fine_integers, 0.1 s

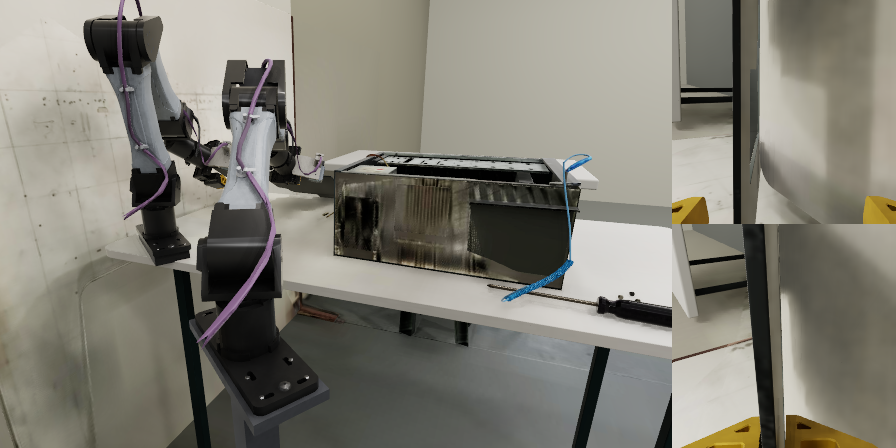R 382 331 96, 69 52 -50, -41 -29 -86, 4. L 233 447 105, 82 20 -53, -45 -35 -82, 56. Camera -134 -599 289, 54 78 -30, 82 -57 0
38158,33137,9584,-19134,9704,-5415,394,23340,44694,10474,-19374,11926,-8908,5632

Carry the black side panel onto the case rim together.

38082,33029,9382,-19348,9660,-5392,0,25079,47251,11478,-18868,11579,-8398,5718
